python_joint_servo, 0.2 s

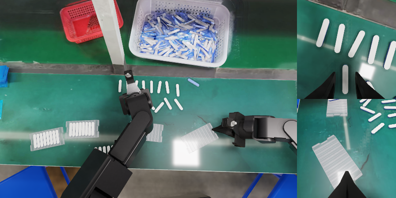R joints -45 43 62 -70 -44 50 20, 463 -179 58, 18 71 -68, 97 -25 -1, 0. L joints 52 -3 -59 50 51 48 -56, 611 87 29, 40 8 -91, 18 -98 -1, 29. Camera 354 59 896, 28 -3 -96, -10 -99 0
right.servo_j([-0.792, 0.758, 1.082, -1.229, -0.775, 0.880, 0.346])
right.gripper.move(0.000)
left.servo_j([0.903, -0.058, -1.026, 0.867, 0.885, 0.841, -0.985])
left.gripper.move(0.029)

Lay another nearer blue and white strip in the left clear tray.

right.servo_j([-0.778, 0.746, 1.075, -1.216, -0.732, 0.869, 0.302])
left.servo_j([0.899, -0.059, -1.027, 0.870, 0.885, 0.843, -0.986])
left.gripper.move(0.030)
